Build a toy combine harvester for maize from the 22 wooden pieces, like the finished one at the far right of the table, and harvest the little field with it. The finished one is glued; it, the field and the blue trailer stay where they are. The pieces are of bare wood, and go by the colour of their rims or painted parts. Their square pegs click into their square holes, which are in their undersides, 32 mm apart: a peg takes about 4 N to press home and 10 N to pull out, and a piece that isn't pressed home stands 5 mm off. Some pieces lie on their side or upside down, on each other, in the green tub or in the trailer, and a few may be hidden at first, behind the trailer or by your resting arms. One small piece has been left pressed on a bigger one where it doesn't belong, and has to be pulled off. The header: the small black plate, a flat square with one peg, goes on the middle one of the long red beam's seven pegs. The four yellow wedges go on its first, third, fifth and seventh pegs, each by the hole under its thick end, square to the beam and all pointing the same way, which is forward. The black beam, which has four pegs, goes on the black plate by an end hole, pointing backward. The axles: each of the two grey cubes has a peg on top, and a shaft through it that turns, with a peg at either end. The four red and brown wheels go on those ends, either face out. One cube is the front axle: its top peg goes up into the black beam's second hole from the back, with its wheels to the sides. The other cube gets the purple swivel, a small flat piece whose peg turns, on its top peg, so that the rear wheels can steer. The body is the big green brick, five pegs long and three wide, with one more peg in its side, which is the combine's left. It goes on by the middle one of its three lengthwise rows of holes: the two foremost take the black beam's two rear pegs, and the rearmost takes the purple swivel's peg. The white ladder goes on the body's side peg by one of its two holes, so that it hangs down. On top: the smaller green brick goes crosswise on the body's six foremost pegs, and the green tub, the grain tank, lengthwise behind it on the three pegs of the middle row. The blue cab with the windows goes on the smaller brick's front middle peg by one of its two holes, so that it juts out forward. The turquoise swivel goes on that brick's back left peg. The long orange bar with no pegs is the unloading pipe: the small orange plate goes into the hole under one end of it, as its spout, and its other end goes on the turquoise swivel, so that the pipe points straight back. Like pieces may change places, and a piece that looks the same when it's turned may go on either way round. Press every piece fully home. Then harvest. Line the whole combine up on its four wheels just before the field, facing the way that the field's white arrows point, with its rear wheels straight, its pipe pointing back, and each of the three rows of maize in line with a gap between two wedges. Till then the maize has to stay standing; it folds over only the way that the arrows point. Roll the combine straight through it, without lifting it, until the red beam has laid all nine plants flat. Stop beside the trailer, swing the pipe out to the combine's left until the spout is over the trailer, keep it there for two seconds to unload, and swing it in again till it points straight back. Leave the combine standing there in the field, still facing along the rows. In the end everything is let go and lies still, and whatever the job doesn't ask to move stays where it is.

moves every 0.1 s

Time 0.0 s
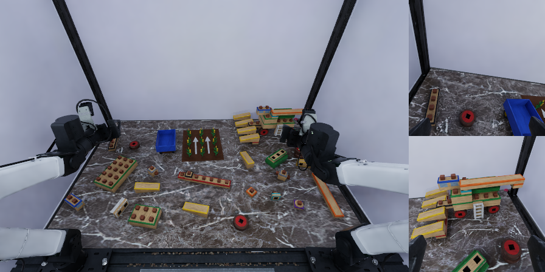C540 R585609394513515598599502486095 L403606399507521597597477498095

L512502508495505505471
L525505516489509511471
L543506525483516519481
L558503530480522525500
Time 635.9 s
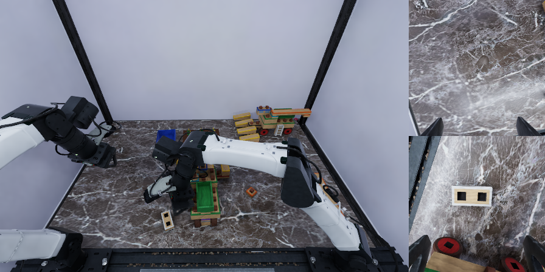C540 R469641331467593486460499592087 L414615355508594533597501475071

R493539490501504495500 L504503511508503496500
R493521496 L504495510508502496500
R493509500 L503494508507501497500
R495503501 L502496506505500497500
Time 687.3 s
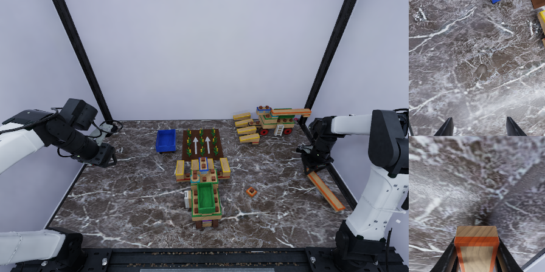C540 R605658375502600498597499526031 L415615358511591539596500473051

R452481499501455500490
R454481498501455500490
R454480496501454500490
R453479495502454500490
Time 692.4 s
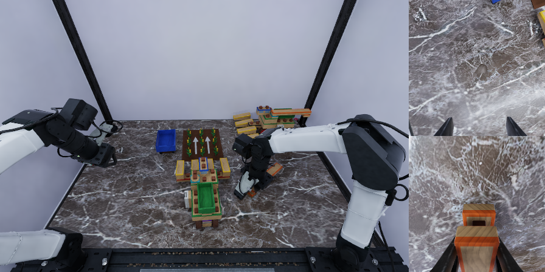C540 R543656355503600503437500577031 L415615358511591539596500473051

R499502501
hold
hold
hold
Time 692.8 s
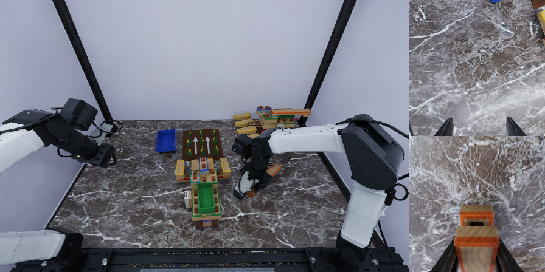C540 R543656356502600503437499577031 L415615358511591539596500473051

hold
R501501499
R500503499
R500503499
R500502500
hold
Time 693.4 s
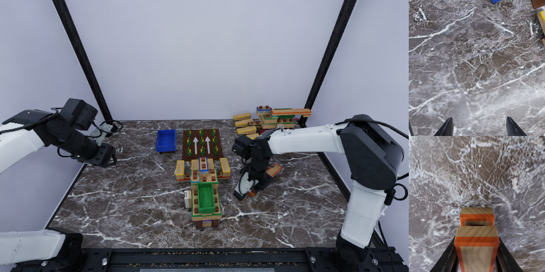C540 R543657355503600503437500577031 L415615358511591539596500473051

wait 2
R501502501
R501505500
R501507500
R501508501
R503511499498500499490
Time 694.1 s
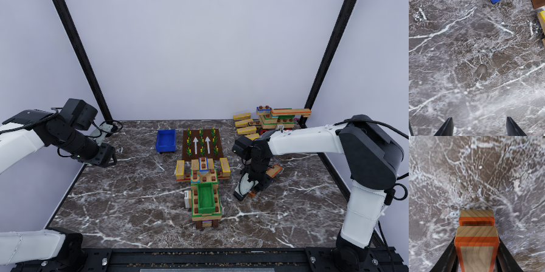C540 R543658355502600503437499577031 L415615358511591539596500473051

R506515496497500498490
R507517494496500497490
R507516494496500497490
R507515494496500497490
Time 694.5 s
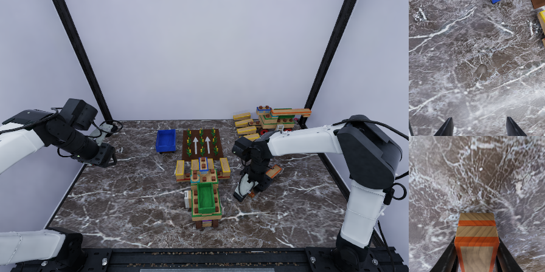C540 R543659355503600503437499577031 L415615358511591539596500473051

R507514494496500497490
R507514494496500497490
R507514494496500497490
R504508497497500498490
R502503500499500500490
R502503500
R501503500
R501503500
R501503500
R502503500
R501503500
R501503500
R501503500
R501503500499500500514
R501503500499500500513
R501503500499500500513
R502502500
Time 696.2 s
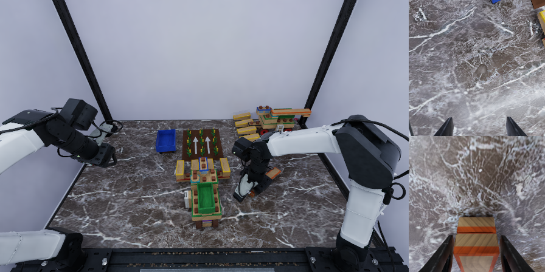C540 R543659355503600503437500577043 L415615358511591539596500473051

hold
hold
hold
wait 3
R500483500500500500522
